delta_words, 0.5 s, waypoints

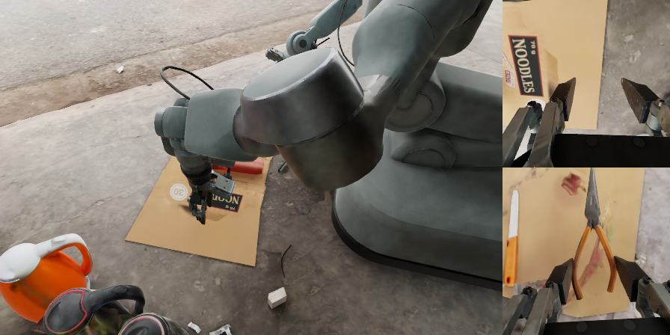R 43 769 1066, -42 91 3, 14 4 99, 51. L -121 672 464, 1 100 0, -19 0 -98, 56. Camera 869, 0 73 68, 100 1 0

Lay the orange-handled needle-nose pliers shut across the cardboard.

R right 17 down 6 away 20 tipaway 1 cw 3 tipright 3 close 42 L right 0 open 1
